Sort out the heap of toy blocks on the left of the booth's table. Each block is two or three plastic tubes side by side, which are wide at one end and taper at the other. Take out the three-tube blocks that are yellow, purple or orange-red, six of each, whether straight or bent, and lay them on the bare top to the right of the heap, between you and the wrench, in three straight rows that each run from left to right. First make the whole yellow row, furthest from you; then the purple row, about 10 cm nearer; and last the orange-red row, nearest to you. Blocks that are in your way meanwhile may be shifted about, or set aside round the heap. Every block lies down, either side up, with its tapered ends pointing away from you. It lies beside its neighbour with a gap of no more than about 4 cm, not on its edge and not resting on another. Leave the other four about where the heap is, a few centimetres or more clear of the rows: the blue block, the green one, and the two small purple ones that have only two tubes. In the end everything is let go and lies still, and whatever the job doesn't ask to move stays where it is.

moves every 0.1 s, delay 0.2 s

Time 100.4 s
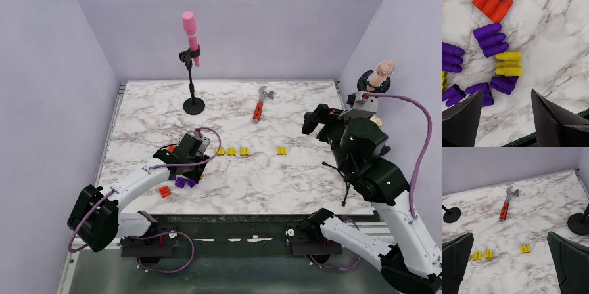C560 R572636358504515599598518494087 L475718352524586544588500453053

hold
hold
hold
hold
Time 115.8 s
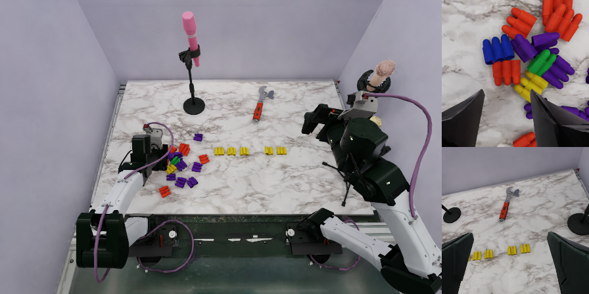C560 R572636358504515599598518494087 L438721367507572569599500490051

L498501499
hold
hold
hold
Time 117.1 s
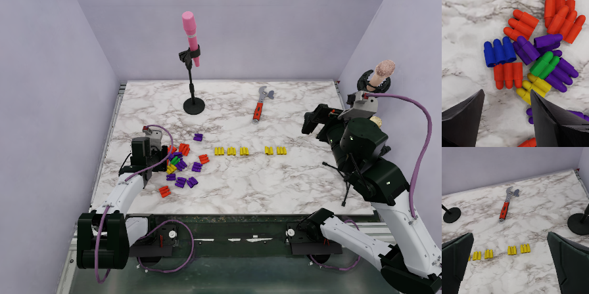C560 R572636358504515599598518494087 L437725367507571570599500490051

L500509509
L500508506
L500504504
L500503503
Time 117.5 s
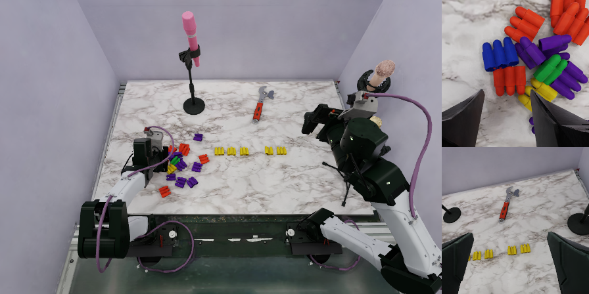C560 R572636358504515599598518494087 L437728369507571570599500490051

L500503501
L500504500
L500507500
L500508501
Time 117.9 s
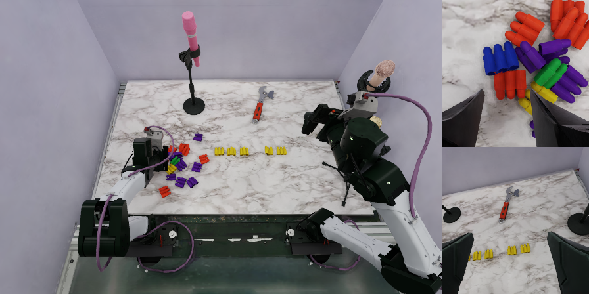C560 R572636358504515599598518494087 L437727369507570571599501490051

L501509503
L501508504
L501508505
L500508505
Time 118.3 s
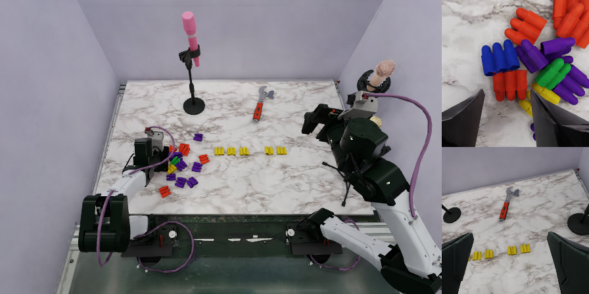C560 R572636358504515599598518494087 L437730370507571570599500490051

L501507505
L501505505
L501504504
L500502503
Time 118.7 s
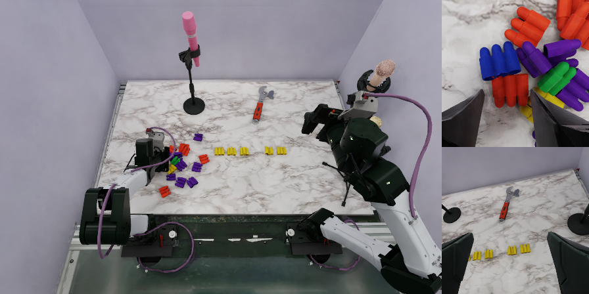C560 R572636358504515599598518494087 L437733371507571570599500490051

hold
hold
hold
hold
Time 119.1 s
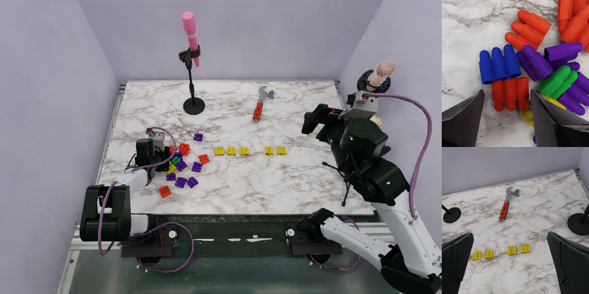C560 R572636358504515599598518494087 L437733372507570571599501490051

hold
hold
hold
hold
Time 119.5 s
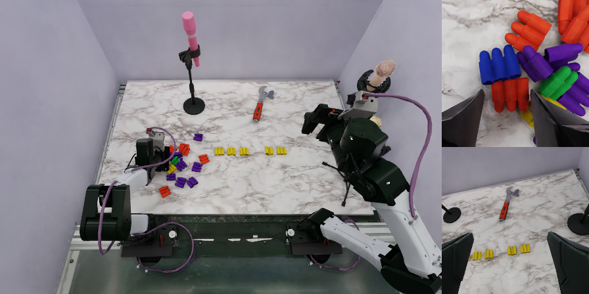C560 R572636358504515599598518494087 L437733372507571570599500490051

L500500499500499500474
L500500499500499500474
L500500500500499500481
L501499500500499500486
L500499500500500500486
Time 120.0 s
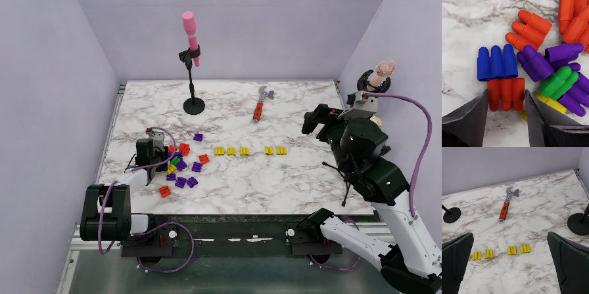C560 R572636358504515599598518494087 L437733372506571571600500491040

L501499500500500500486
L500495499
L500492499
L500482498
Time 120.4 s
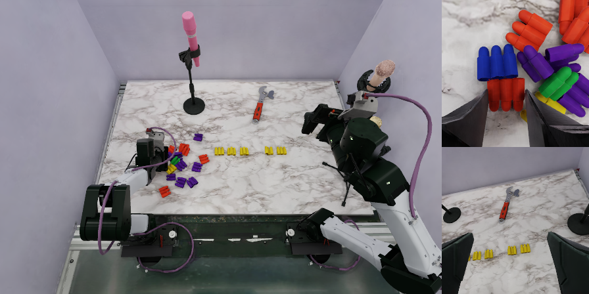C560 R572636358504515599598518494087 L437733372506571571600500491040

L500473497
L500465498
L500460501
L500471500
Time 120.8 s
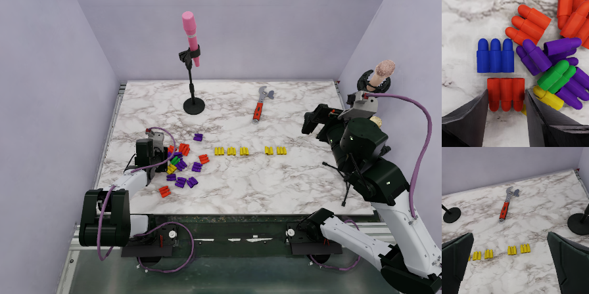C560 R572636358504515599598518494087 L437729370506571570600500491040

L500483498
L500493497
L500494499
L500491502
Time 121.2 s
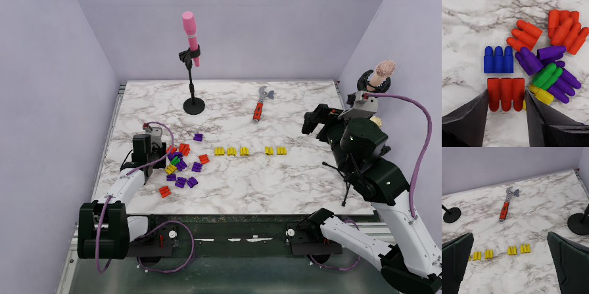C560 R572636358504515599598518494087 L437724370506571570600500491040

L500490504
L500490504
L500492504
L500495502
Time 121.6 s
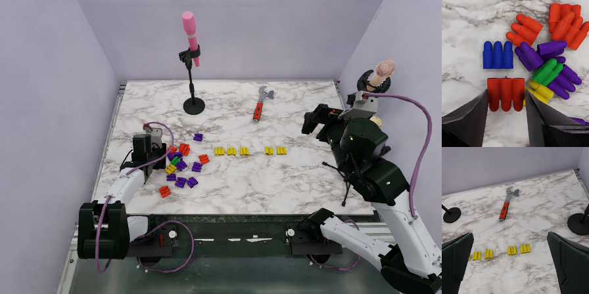C560 R572636358504515599598518494087 L437723370506571570600500491040

L499498501
hold
hold
hold
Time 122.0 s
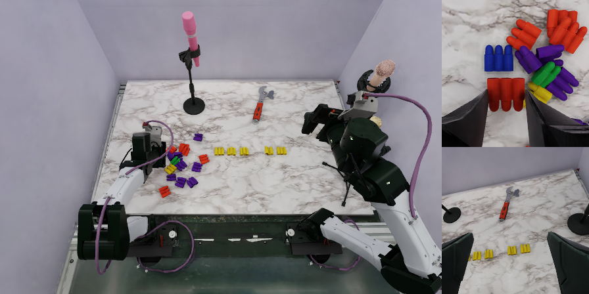C560 R572636358504515599598518494087 L437722370506571570600500491040

L491500489
L482500477
L480501473
L483515469497502501490
L491529469493504501490
L495534471492505500490
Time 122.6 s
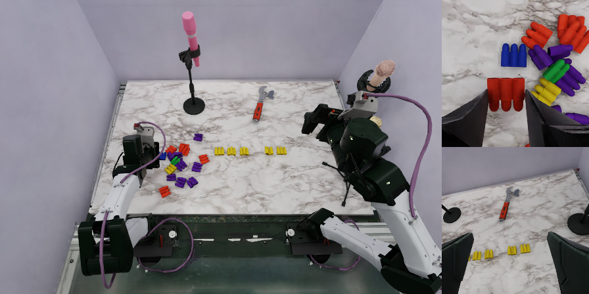C560 R572636358504515599598518494087 L429717367502566575600502496040

L499533478493505500490
L501528487496504499490
L505523492497504499490
L504522495498503499490
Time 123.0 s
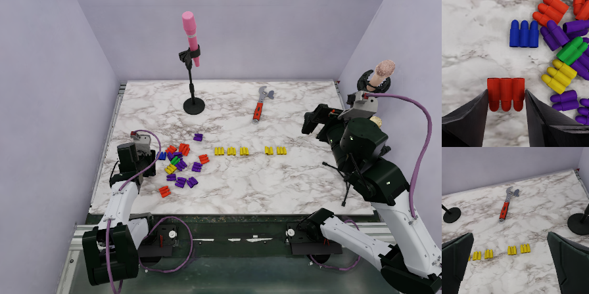C560 R572636358504515599598518494087 L427723361503570572600502494040

L504520497499503499490
L503519498
L503519497
L503518498
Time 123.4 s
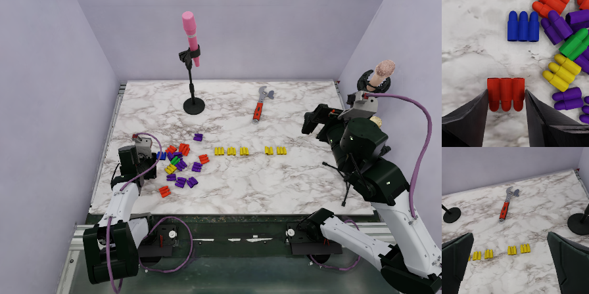C560 R572636358504515599598518494087 L428727360504570571600502493040

L503518497
L503518497
L503516496
L503513497
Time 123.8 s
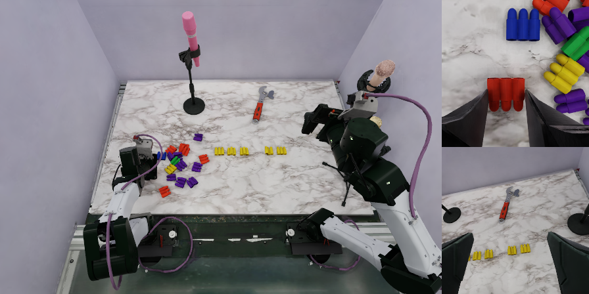C560 R572636358504515599598518494087 L428729361504570571600502493040

L503512496
L503512496
L503513495498502499490
L503513494498502499490
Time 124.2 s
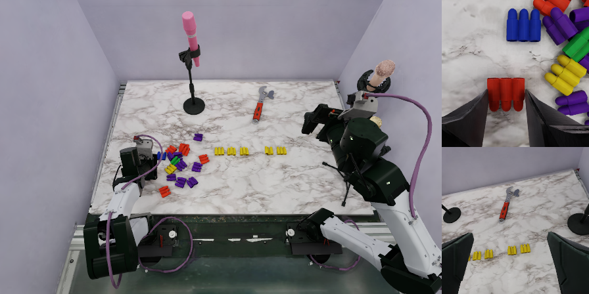C560 R572636358504515599598518494087 L428729361504570572600502493040

L503511495
L502506497
hold
hold
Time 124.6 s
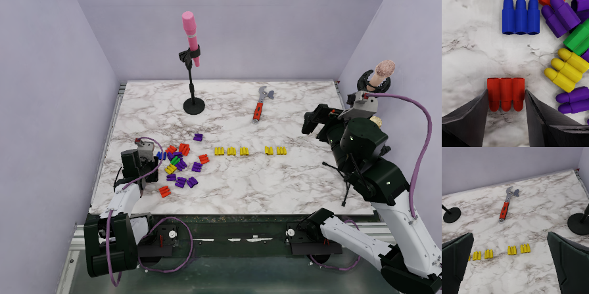C560 R572636358504515599598518494087 L429732359505571570600501491040

hold
hold
hold
hold
